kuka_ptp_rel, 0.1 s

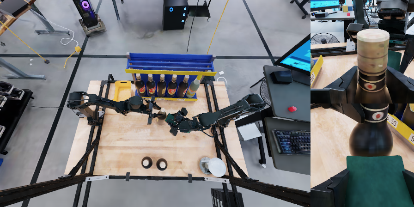R joints 19 81 49 -14 37 33, -13 -82 155, 40 71 -58, 88 -48 2, 51. L joints 7 97 48 38 12 4, 15 -34 199, -10 -98 -17, -99 11 -1, 28. Camera -252 7 929, 41 1 -91, 2 -100 0

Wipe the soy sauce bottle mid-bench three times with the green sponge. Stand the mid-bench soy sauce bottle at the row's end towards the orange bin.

R: PTP_REL {A1 -0.17, A2 0.60, A3 -0.94, A4 1.69, A5 -0.11, A6 -0.26}
R: GRIP(10.7)
L: PTP_REL {A1 0.02, A2 -0.03, A3 0.03, A4 -0.07, A5 0.00, A6 -0.02}
L: GRIP(0.0)
